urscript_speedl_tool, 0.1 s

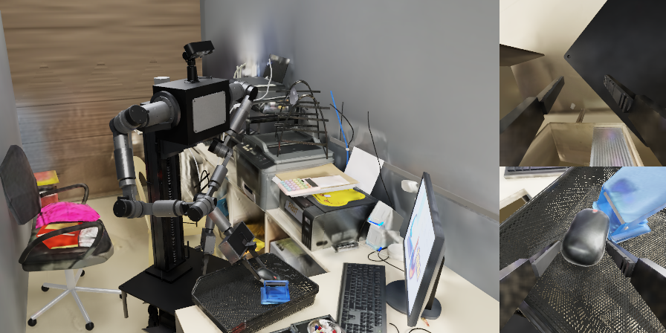R 39 899 1388, 62 76 -21, -33 0 -94, 62. L -208 1148 1788, -14 95 -28, -21 24 95, 56. Camera 964, 0 34 94, 100 0 0

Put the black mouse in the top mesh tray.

speedl(in_tool([0.020, -0.005, -0.005, -0.02, 0.06, -0.01]), a=5) # right
rq_move(30) # right
speedl(in_tool([0.000, 0.000, 0.000, 0.00, 0.00, 0.00]), a=5) # left
rq_move(101) # left
